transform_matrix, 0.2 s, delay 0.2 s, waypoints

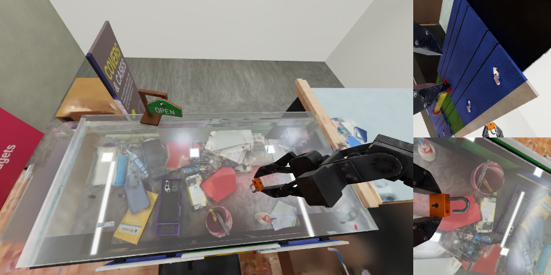R 251 -171 237, 8 41 -91, 92 31 23, 34. L 19 180 95, 67 -70 -26, -27 -56 78, 43. Camera 164 26 656, 50 -10 -86, -8 -99 7
right matrix: -0.380 0.921 0.085 0.251 0.855 0.315 0.412 -0.171 0.353 0.229 -0.907 0.237; gripper: 0.034
left matrix: 0.690 -0.273 0.671 0.019 0.455 -0.556 -0.695 0.180 0.563 0.785 -0.259 0.095; gripper: 0.043

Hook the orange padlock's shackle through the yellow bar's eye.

right matrix: -0.311 0.944 0.107 0.205 0.829 0.215 0.517 -0.188 0.465 0.249 -0.849 0.246; gripper: 0.018
left matrix: 0.677 -0.331 0.657 0.017 0.344 -0.648 -0.680 0.206 0.651 0.686 -0.324 0.098; gripper: 0.044
